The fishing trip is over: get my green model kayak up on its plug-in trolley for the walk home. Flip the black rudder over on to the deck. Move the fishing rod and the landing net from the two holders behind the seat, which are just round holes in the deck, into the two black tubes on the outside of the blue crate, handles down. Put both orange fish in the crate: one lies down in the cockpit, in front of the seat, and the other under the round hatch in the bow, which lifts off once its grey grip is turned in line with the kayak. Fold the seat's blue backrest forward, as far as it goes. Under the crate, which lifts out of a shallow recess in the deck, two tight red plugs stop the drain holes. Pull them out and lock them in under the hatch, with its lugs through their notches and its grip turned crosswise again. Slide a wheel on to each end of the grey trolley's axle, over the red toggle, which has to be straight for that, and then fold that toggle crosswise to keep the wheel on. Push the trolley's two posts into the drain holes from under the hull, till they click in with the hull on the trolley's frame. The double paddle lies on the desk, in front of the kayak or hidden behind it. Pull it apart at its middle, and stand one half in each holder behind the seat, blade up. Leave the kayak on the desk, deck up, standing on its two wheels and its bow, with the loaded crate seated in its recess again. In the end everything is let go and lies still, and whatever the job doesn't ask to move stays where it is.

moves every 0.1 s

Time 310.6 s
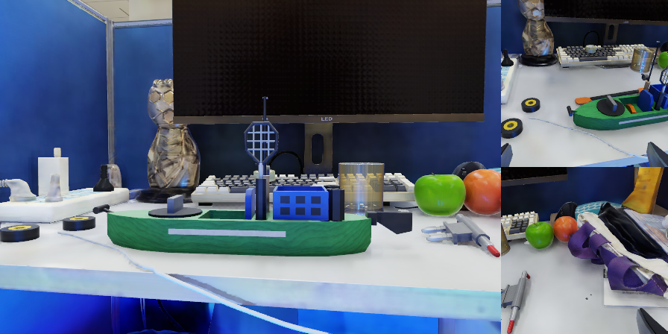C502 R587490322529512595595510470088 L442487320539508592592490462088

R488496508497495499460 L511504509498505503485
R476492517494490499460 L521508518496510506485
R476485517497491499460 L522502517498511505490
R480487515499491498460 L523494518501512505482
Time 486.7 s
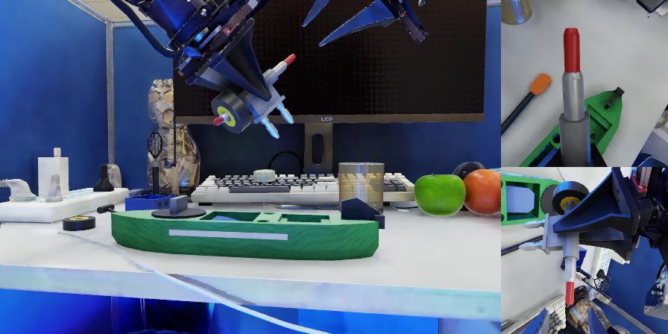C502 R518467359426565518434425499027 L504485357569566529551484416015

R506515494481515503511 L500498499
R503523497478519504508 L500497500
R500527499476522504512 L482493493505500496490
R499528499476523504508 L463489485509498493490
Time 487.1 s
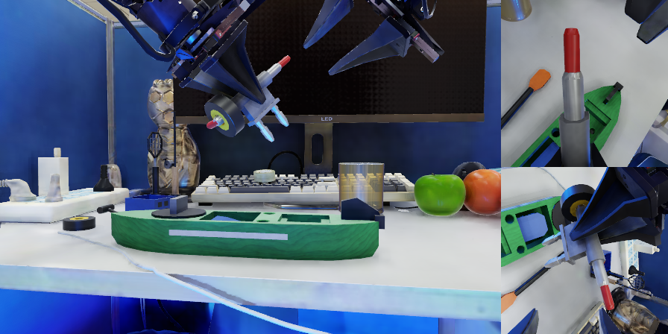C502 R518475357427566517441427534041 L500486354570565530552484416015

R499528499477523504512 L452483483512498491490
R500528500477523504508 L453480485514498490490
R500527501477523504512 L455483483514498491490
R499527500476522503508 L455484482513498491490
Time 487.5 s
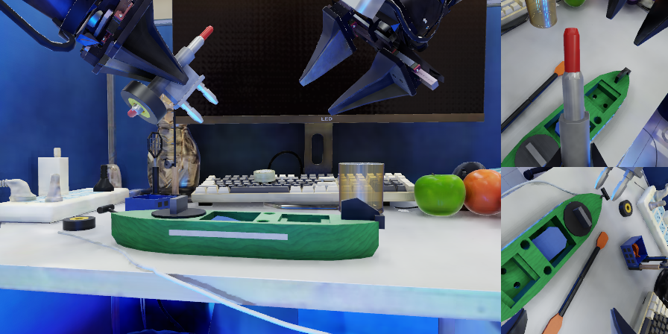C502 R518485356428567517459439568056 L481481347574552543556490417015

R499528500476522503512 L454484482513499491490
R499530500476523503508 L454484482513499492490
R500532500476523503512 L455485481513499492490
R499531500476523504508 L455485480513499492490
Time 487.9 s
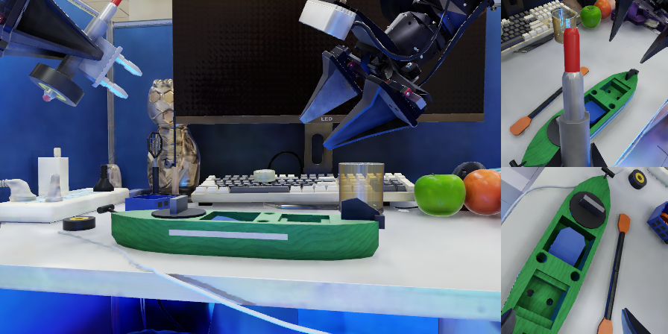C502 R517494355429569516484462591070 L462477341576537554559496420015

R499531500476523504512 L474490487509501495490
R499531499476523504509 L492494494505502498490
R499531500476522503512 L501498498502502499490
R500531500475522503508 L501499498
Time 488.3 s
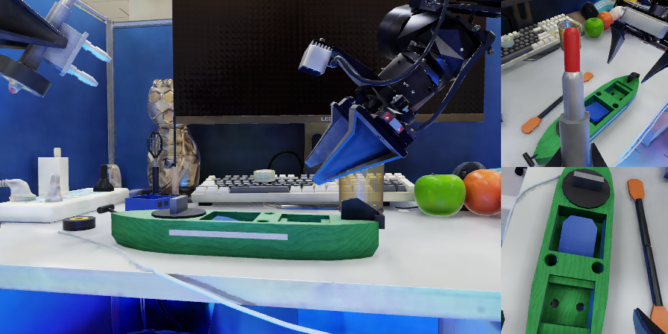C502 R517505355430570514511491599085 L458475339577532556559498420015

R500520500484515502505 L501498499
R501509501493507500500 L500498499
R500502502
R500502502
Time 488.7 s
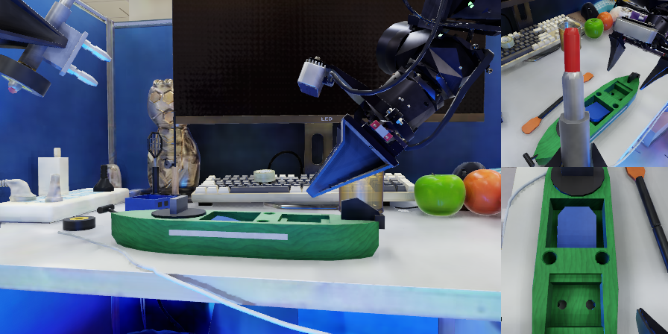C502 R517508354430570514520501598088 L458475339577532556559498420015

R500502501 L501498499
R501502502 L501498499
R501503502
R501503502
R501503502
R501502502
R501502501
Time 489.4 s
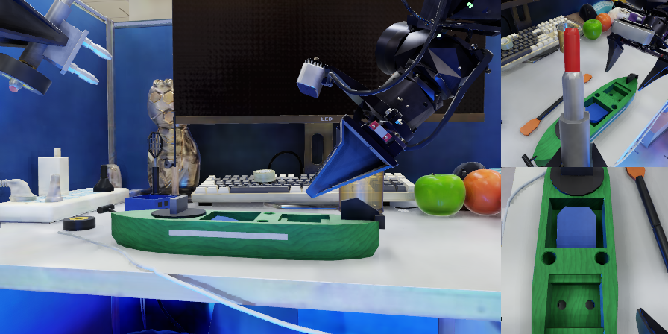C502 R516508355430570514520501598088 L458475338577531555559498419015

R501502501
R501502501
R495512503
R490520504499500498500
R490521503
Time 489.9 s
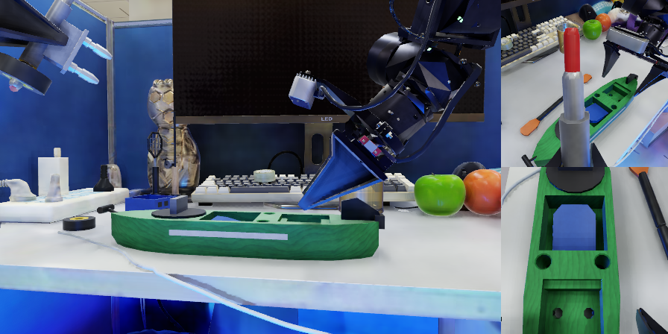C502 R514513355431571513520501598088 L458475338577531555559498419015

R491518503
R492514504
R493514503
R495510502
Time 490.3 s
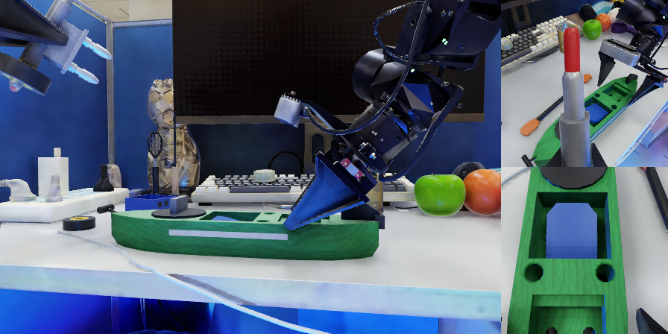C502 R511517356431571513520501598088 L458475338577531555559498419015

R496509501
R496508501
R496509501
R496509501
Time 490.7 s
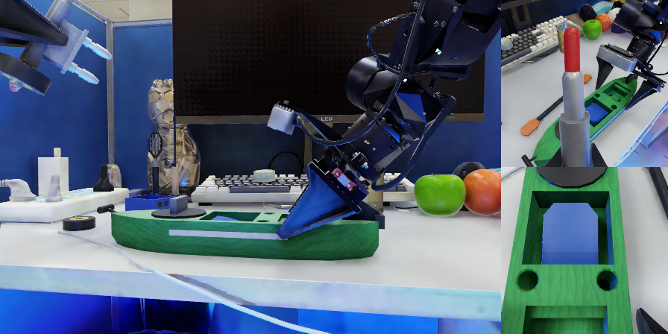C502 R509519357431571513520501598088 L458475338577531555559498419015

R495509501
R497507501
R499505500499501499460
R501503500499501499460
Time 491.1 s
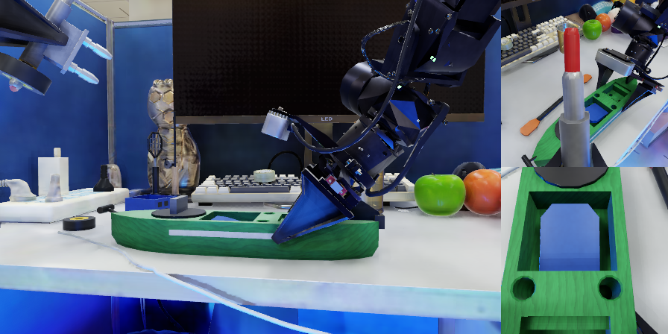C502 R508521357431571513520502598076 L458475338577531555559498419015

R501503501500500499460
R501503500500500499460
R501503500500500499460
R501503500
R501503500
R501503500
R501503501
R501503501
R501503500
R501503500
R501503500
R501503500
R501503501
R501503500
R501502500
R501502501
R501483500
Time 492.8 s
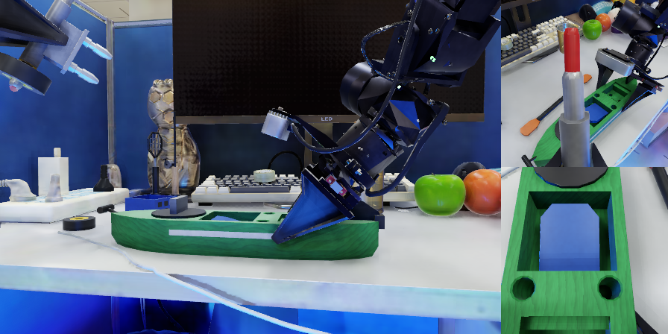C502 R508520357431571513520502598076 L458475338577531555559498419015

R501464500
R503451503498501501490
R500443508498500505490
R496449509491503514490
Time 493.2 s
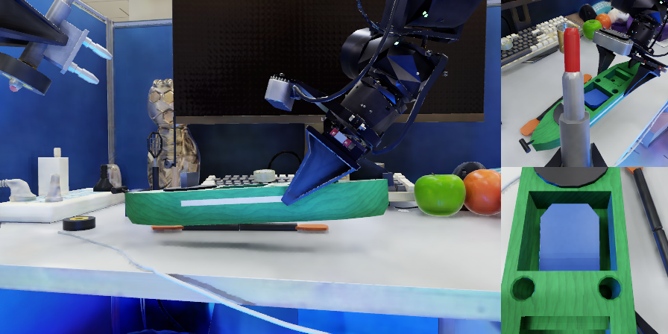C502 R511510359436576512525506597076 L458475338577531555559498419015

R495459505482507521490
R493466503476509525490
R493468504475510525490
R493465507475510526490
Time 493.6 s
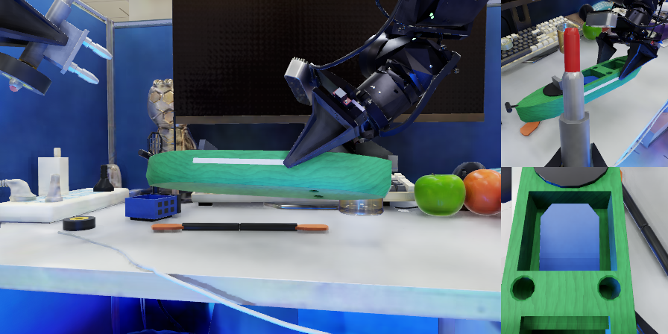C502 R513504363424565504537537585076 L458475338577531555559498419015

R494462508476510528490
R495461508476510528490
R495461508476509528490
R495459510477509528490
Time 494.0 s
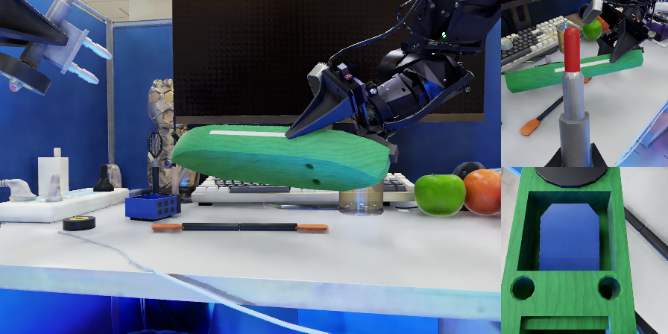C502 R515500367413549502540569561076 L458475338577531555559498419015

R496458510477509529490
R498457510478509529490
R499458509477509528490
R501457509478508527490 L522503509505500494490
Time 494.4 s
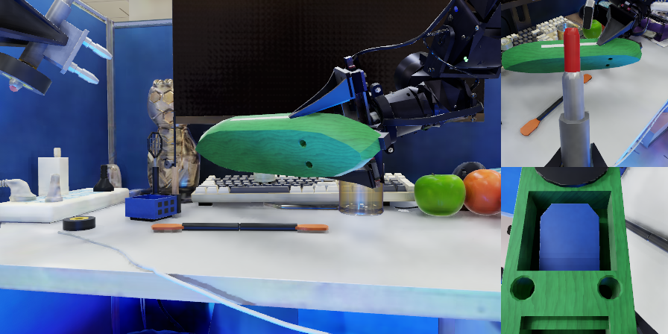C502 R516496373404528510529592525076 L459475339578530555558499419015

R502453509480507527490 L544506517510499488490
R503452507482506526490 L556508523513497483490
R503454506482505524490 L555502526514494481490
R502465501491501515490 L553499526515494480490
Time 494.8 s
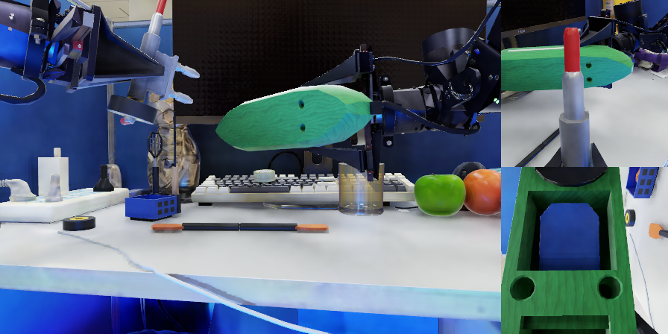C502 R517488377402506519506600497076 L478480345582512556557500418015

R501477498499499507490 L552497525516494479490
R500483497505498502490 L544497524512494483490
R500485498507498501490 L536494522510495487490
R500486499508499501490 L527496521505496493490
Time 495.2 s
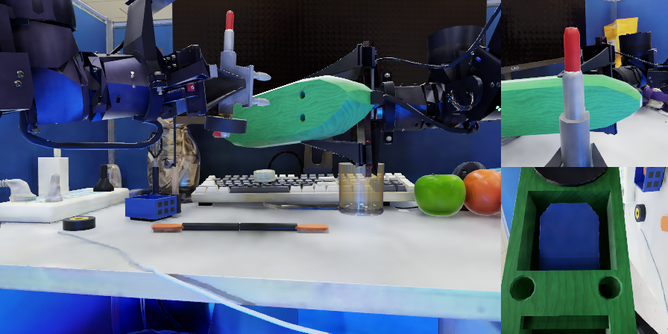C502 R517486377402502519500599489076 L497482353580488559559501419015

R500486499508499501490 L523503520501496497490
R501486499508499500490 L512503513500497498490
R501487499508499500490 L503504506499497499490
R500487499508499500490 L498502503
